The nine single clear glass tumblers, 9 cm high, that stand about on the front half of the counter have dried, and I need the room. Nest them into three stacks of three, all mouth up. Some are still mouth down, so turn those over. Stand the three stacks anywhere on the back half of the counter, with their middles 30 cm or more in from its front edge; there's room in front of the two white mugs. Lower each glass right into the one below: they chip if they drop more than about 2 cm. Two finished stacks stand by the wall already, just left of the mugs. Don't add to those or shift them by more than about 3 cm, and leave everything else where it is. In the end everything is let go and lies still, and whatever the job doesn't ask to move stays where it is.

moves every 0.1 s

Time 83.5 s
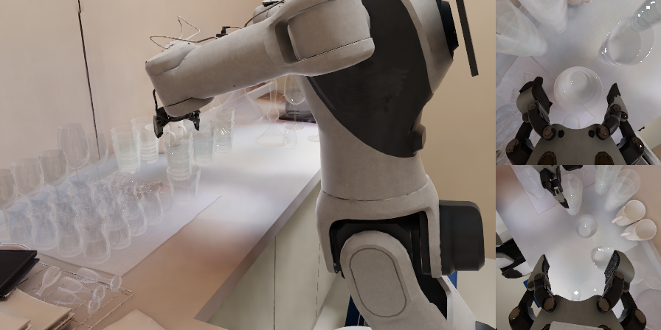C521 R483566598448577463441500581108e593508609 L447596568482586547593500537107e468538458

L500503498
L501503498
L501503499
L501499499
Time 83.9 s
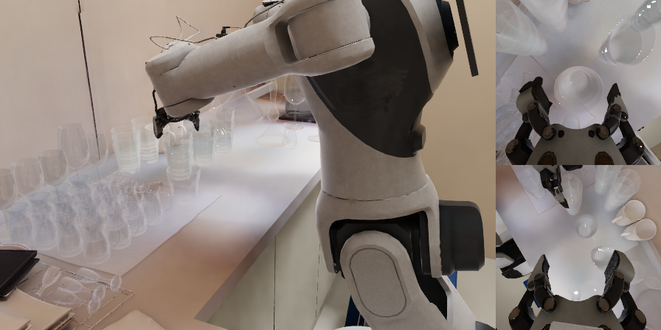C521 R483566598448577463441500581108e593508609 L447596568482586547593499537107e468538458

L501496499
L500487500
L499479500
L499478494
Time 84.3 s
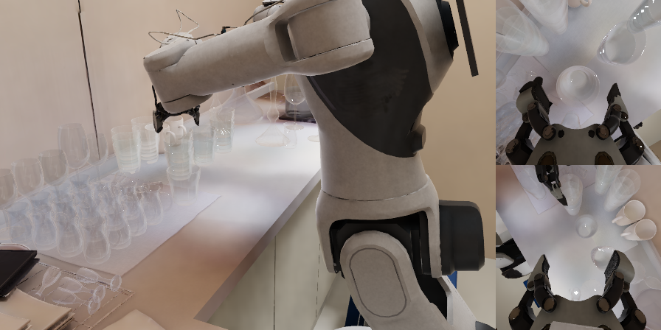C521 R483566598448577463441500581108e593508609 L447591567483587547593499537107e467536457

L499482487
L498487478500501501500e492505477
L499489473e492507470
L500493470502501500500
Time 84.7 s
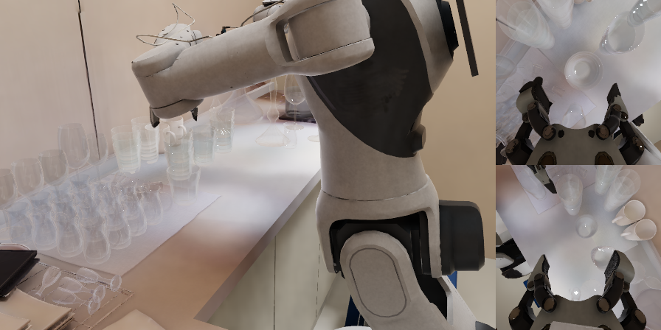C521 R483566598448577463441500581108e593508609 L447586558482586548593500536107e464536448

L500493469
R499501495 L499495468
R497502490 L500495469501500500500
R494504480 L499496468
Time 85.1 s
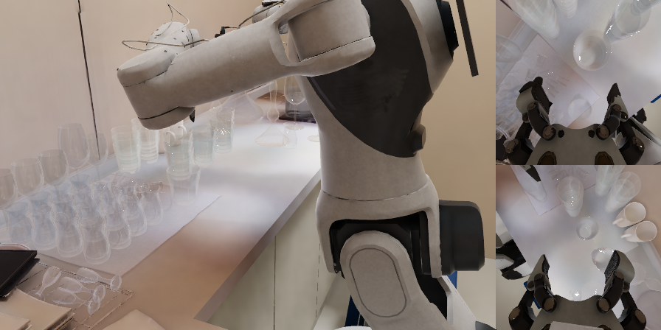C521 R482566596448577463442499581108e592508609 L446584546482585550594499535107e461537435

R492506474501499498500 L500496468501501500500
R492508470501499497500 L500496468
R491508470 L499497469501501501500
R492508470501499498500 L499497469
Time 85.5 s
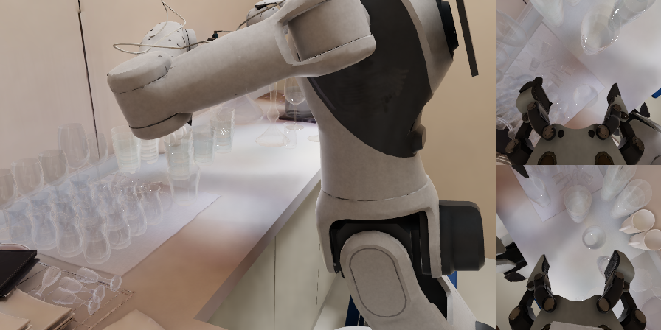C521 R478569585449578464442500581108e587504609 L446582533482584551594500534107e462537421

R492508470 L500497469502500500500
R492508470501499498500 L500496469
R492509470 L499497469502501500500
R492509470501499498500 L499497470
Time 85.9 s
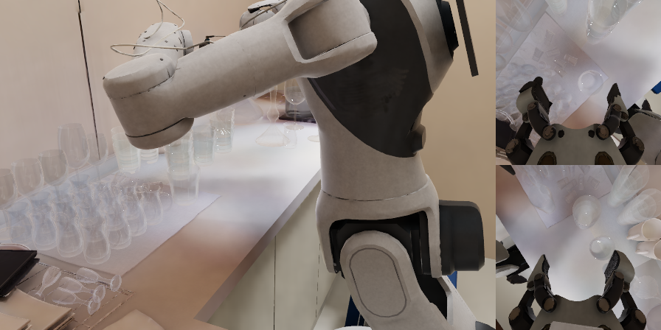C521 R474571573450579465442500581108e580500609 L446581520482583553594499533107e464536407

R493510470502499498500 L498498468501500501500e513501468
R492510470 L499497469e514501468
R492509470501498498500 L499498469501500500500
R493510470501499497500 L499498469502501500500
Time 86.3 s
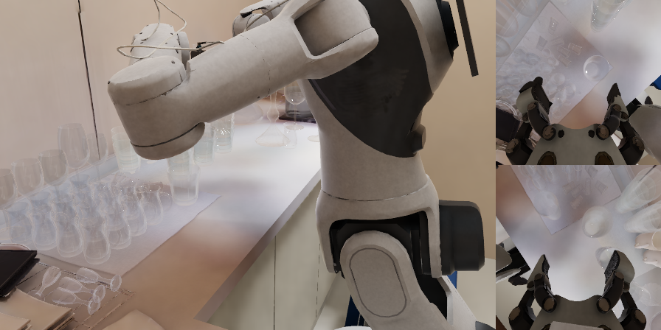C521 R470574562452581466442499581108e570497607 L446580507482582555595499532107e470535394

R492510470 L499498468
R492511470501499498500 L499499468
R492511470 L499498469501500501500
R492511470501499498500 L499498469
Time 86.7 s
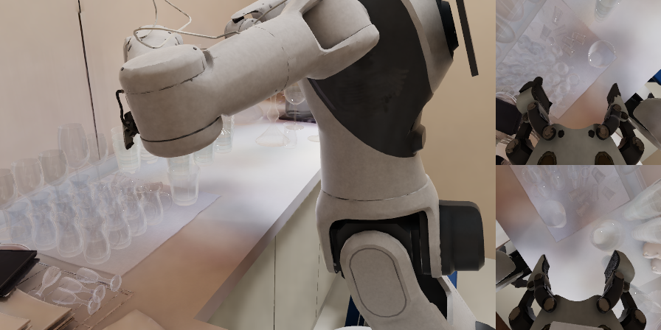C521 R466578550454582467442500581108e559495604 L445579495482581556595499531107e477529382

R493511470501499498500 L499499468501500501500
R492511471501499498500 L498498468
R491512472501499498500 L498499467501500500500
R491513473502499498500 L498498468
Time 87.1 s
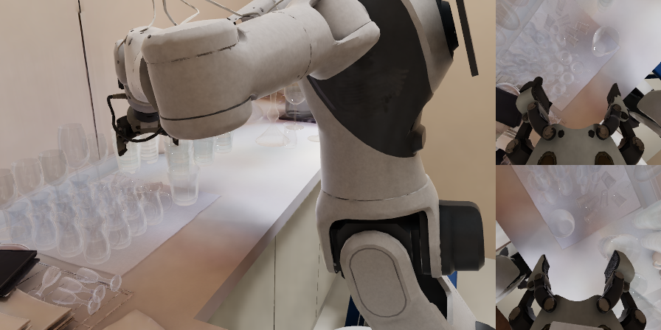C521 R462582539456584468441500581108e548494599 L445578482482580558595499530107e486521371

R492513472 L499499467501500501500
R491513472 L499499468
R492514473501499498500 L499501467500500500500
R492516474 L499500468501500500500
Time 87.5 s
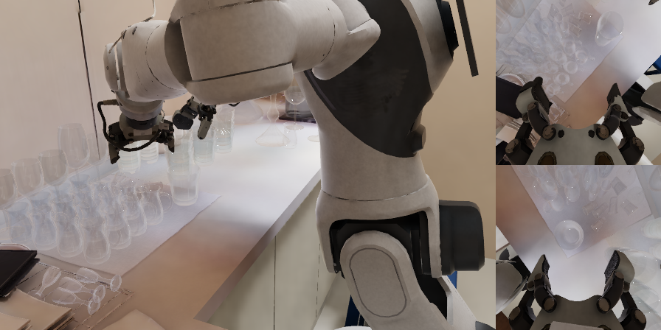C521 R458586528457585469441500581108e538496594 L445578469482578560596499529107e496511365

R492516475501500498500 L499500469
R496512484 L499501479
R497511488 L499501483500500500500
R496512490501500499500 L499500484
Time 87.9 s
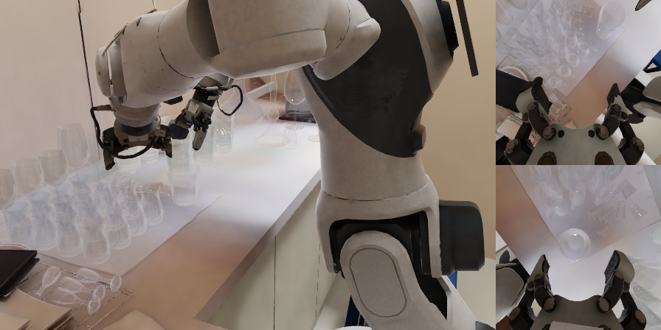C521 R456591521458586470441500581108e531498589 L445577461483577561596499528107e503504363

R496512489 L497500482
R497510491 L499500486e508486500
R498509494 L499500488500500501500e506487500
R499509497 L500501490
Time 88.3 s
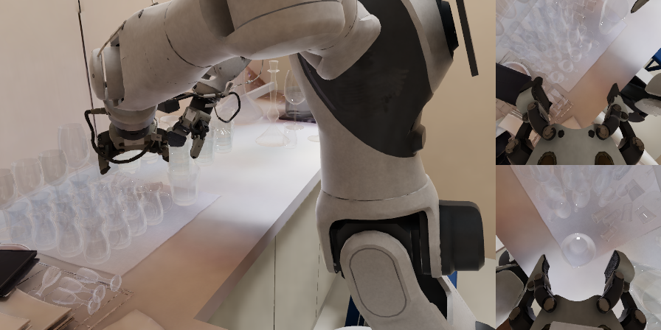C521 R455595518459586470440500580108e528501586 L444577456482577561596500528107e506500362

R499508498 L499501492
R499508499 L499501492
R499508499501500499500 L499500492501500500500
R499508500 L499500492
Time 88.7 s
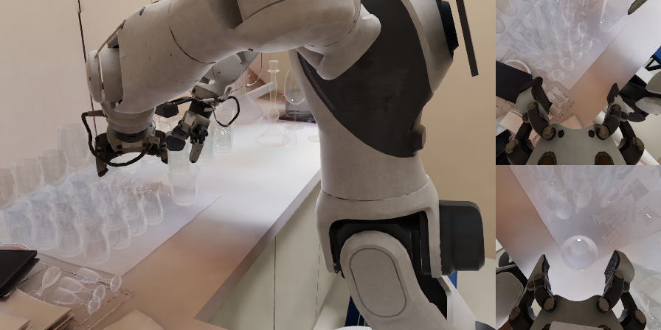C521 R455597516460586470440500580108e526502585 L444577453482577562596499528107e508498362

R500506500 L499501495
R500504501
R500502502
R500501502
R500501502
R500502502
R500501502
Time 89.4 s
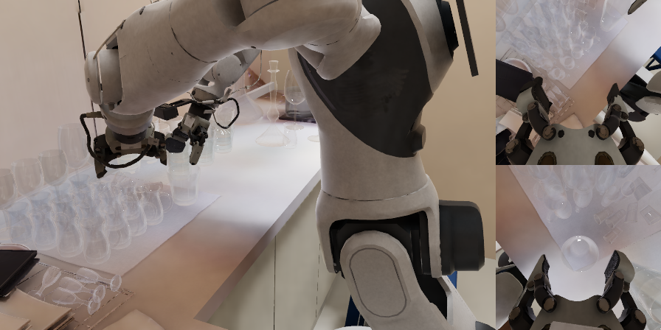C521 R455598516460587470440500580108e526503585 L444577452482577562596499528107e508497362

hold
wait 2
R499508501
R499515501
R501512500
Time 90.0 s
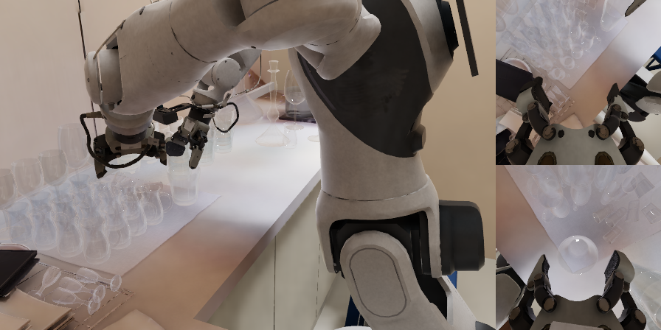C521 R454601517460587471441500581108e525504584 L444577452482577562596500528107e508497362

R501510498
R499510498
R501511498e494499493
R501509498e495497492
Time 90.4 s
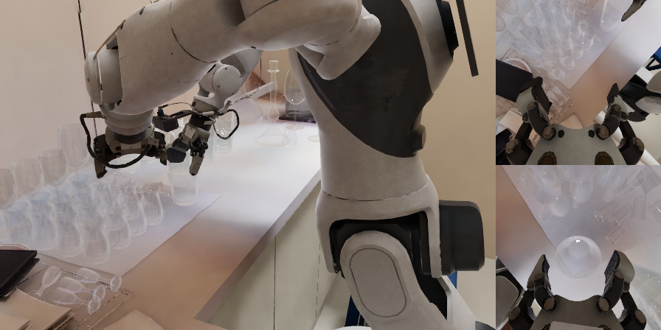C521 R455606517460587471441500581108e524506583 L444577452482577562596500528107e508497362

R500506499
R499505499
R500507498
R501507498
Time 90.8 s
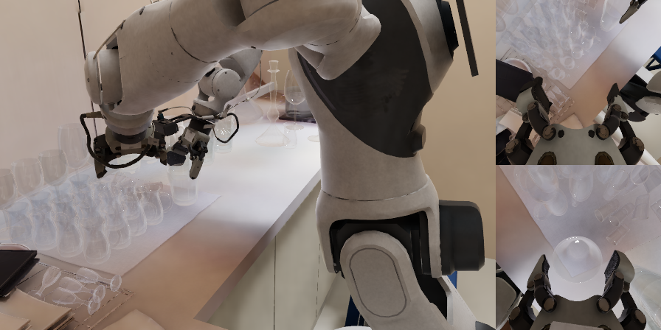C521 R454608517460587471441500581108e523506582 L444577452482577562596500528107e508497362

R501504498500500500460e496496494
R500501498500500500460e496493493
R500500499500499500468
R500500499500500500470
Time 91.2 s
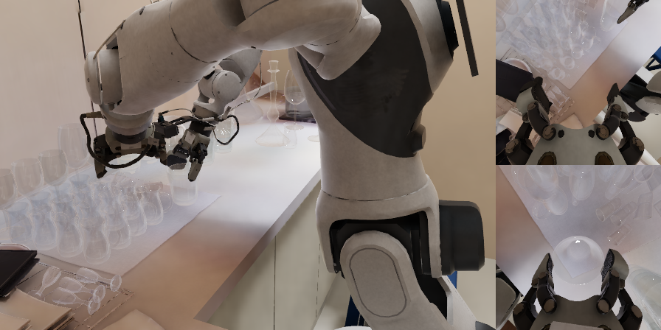C521 R454609517460587471441500581093e522505580 L444577452482577562596500528107e508497362

R500499499500500500470
R500499499500500500470
hold
R500489499
R500478499
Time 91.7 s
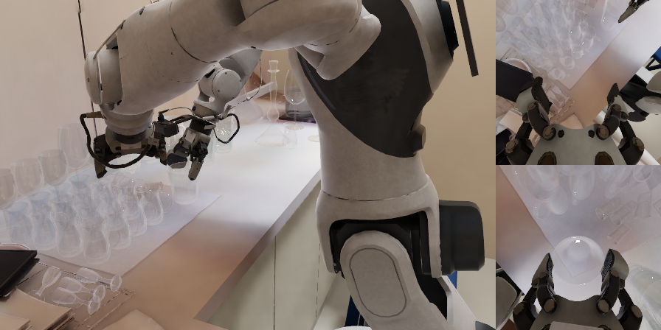C521 R455607517461587472441500581093e523503581 L444577452482577562596500528107e508497362

R498458499
R498446499
R497440507
R498441514500501502490
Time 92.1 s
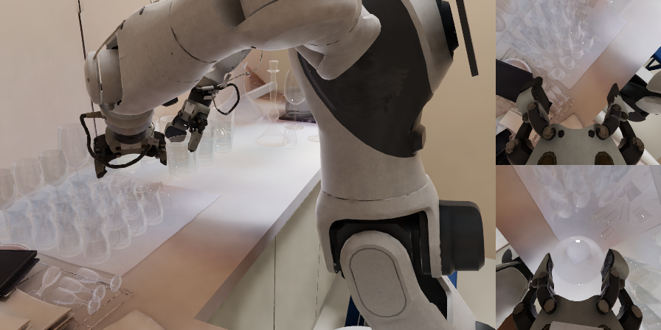C521 R455587519461588472441500581093e529492583 L444577452482577562596500528107e508497362

R498450527
R499457534499502502490
R500470536
R500478532
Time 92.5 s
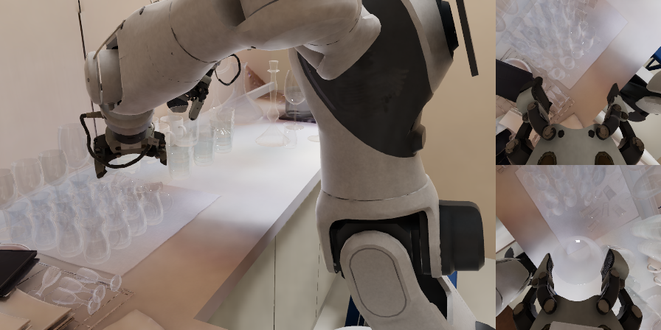C521 R456573531460587472443500582093e540485590 L444577452482577562596500528107e508497362

R501485530
R501486530500502500490
R500487532
R500488532
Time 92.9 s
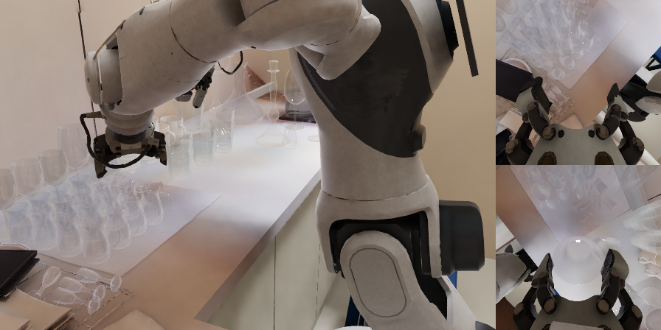C521 R457568542460587472443500582093e547484594 L444577452482577562596500528107e508497362

R500490533
R500492533500502501490
R500493533500503501490e517507512
R500494533e516508512
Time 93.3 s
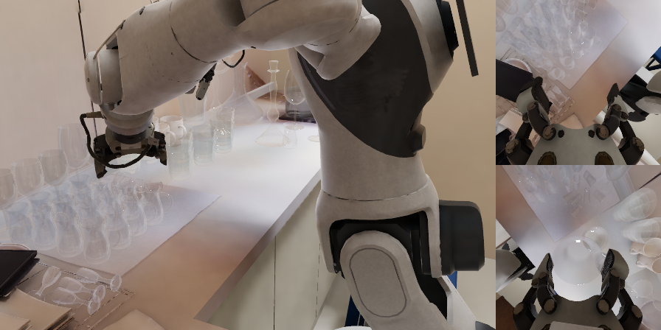C521 R458566555460587473444500583093e554486598 L444577452482577562596500528107e508497362

R500495532
R501498533
R501499534500502501490
R501499534
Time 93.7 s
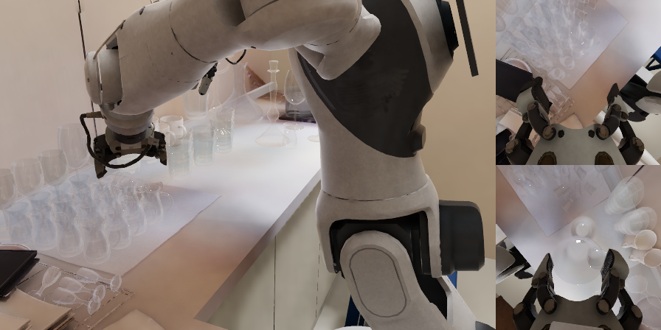C521 R459565568459587473445500583093e558489601 L444577452482577562596500528107e508497362

R501501533500502500490
R501503533
R501506532500502501490
R502508530
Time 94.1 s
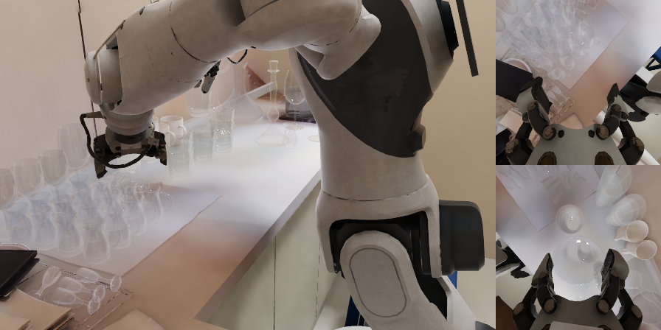C521 R460567580458587474446499584093e561491603 L444577452482577562596500528108e508497362

R501506519
R500507515
R500508514499501500490
R501509515
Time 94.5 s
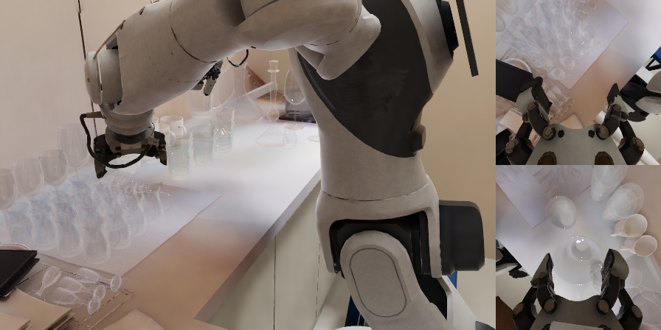C521 R460570586458587474447500585093e562493604 L444577452482577562596500528108e508497362

R500507511
R500504506
R500504504
R499505503
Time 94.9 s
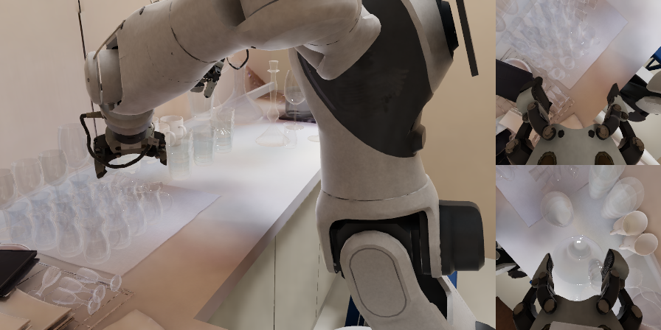C521 R460572589458587474447500585093e562494605 L444577452482577562596500528108e508497362

R499507504
R500507504
R500507503500501500490
R500506502
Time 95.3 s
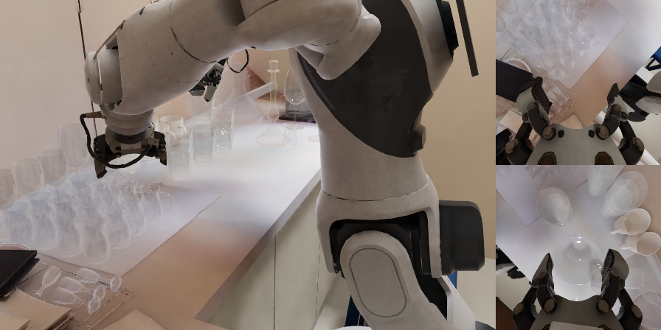C521 R460575590458587474448500585093e561495605 L444577452482577562596500528108e508497362

R499503502
hold
hold
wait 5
R500510500
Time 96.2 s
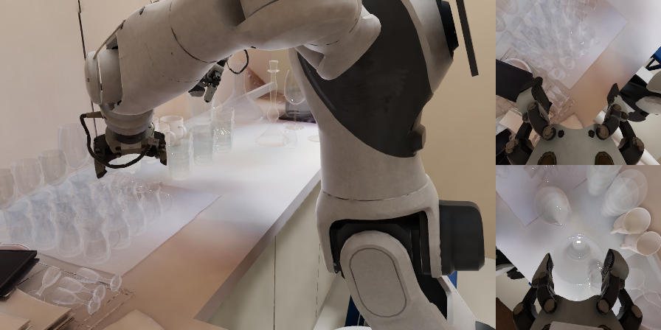C521 R460576590458587474448500585093e561496605 L444577452482577562596500528108e508497362

R500520499
R502530499
R502533500
R502534500
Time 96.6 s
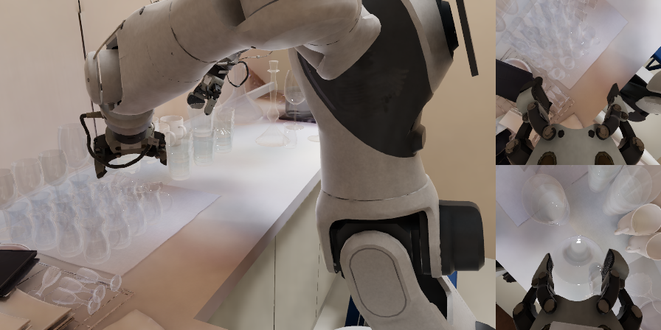C521 R460587590457587474448500585093e558500605 L444577452482577562596500528108e508497362

R502533499
R502525499
R502517499
R501507500500500500516
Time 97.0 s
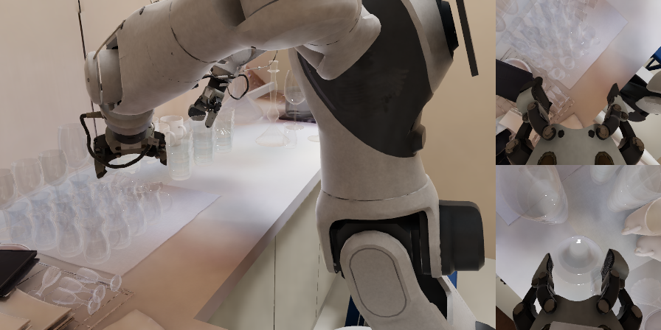C521 R460595590458587474448500585094e556503605 L444577452482577562596500528108e508497362

R501503500500500500516
R501501500500500500513
hold
hold
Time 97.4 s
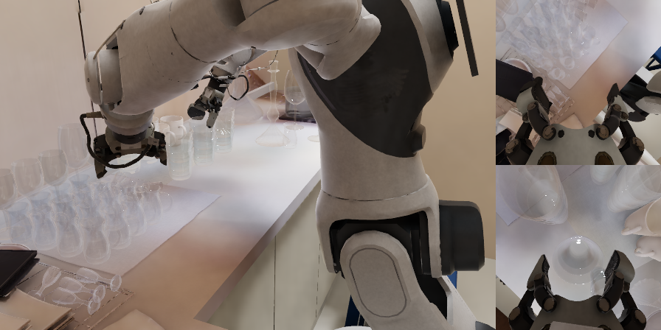C521 R460596590457587474448500585108e556503605 L444577452482577562596500528108e508497362

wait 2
R501488500
R501475499
R501457501
R504447503
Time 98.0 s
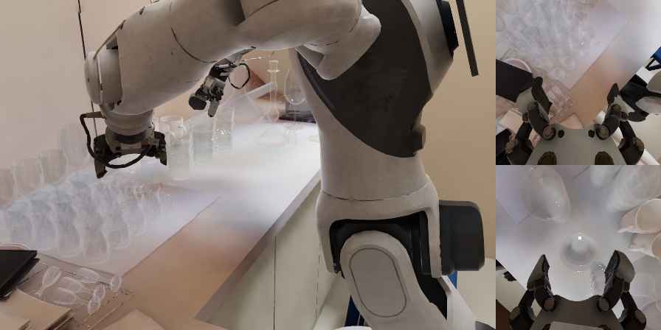C521 R462585591459587474448500585108e560499606 L444577452482577562596500528108e508497362

R505449505
R506456505
R504475503
R500490501
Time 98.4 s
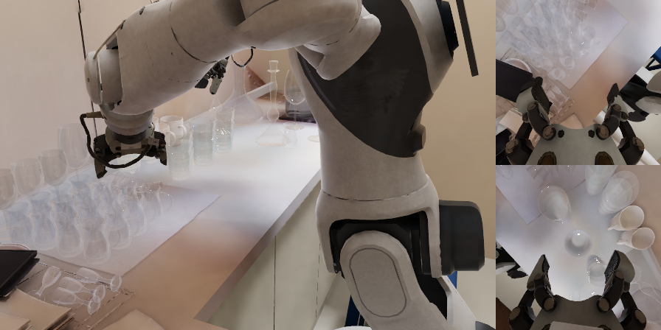C521 R463571592457587475448499586108e566494606 L444577452482577562596500528108e508497362

hold
hold
hold
hold
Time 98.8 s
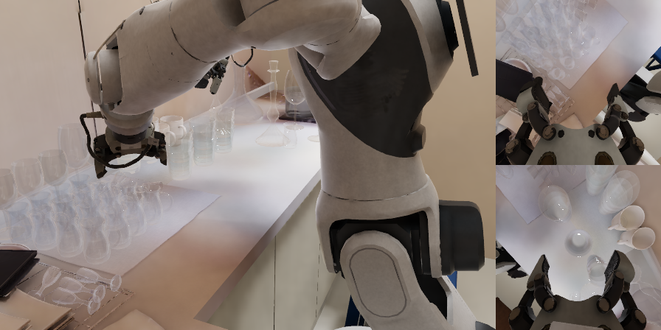C521 R463571592457587474448500585108e566494606 L444577452482577562596499528108e508497362

hold
hold
hold
hold
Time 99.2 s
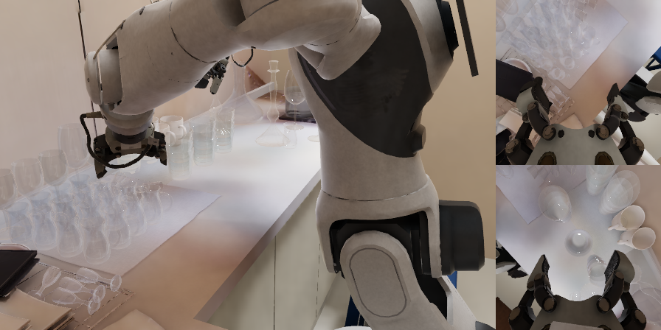C521 R463571592457587474448500585108e566494606 L444577452482577562596499528108e508497362

hold
hold
hold
hold
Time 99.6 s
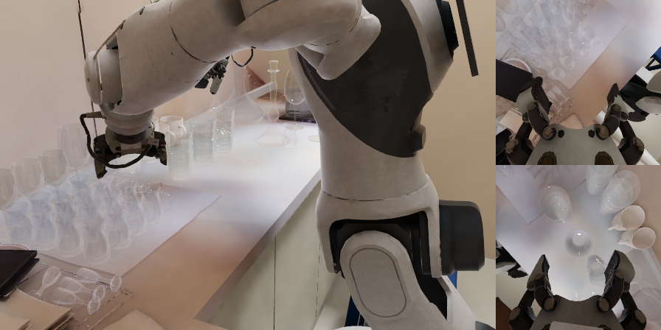C521 R463571592457587474448500585108e566494606 L444577452482577562596499528108e508497362

done
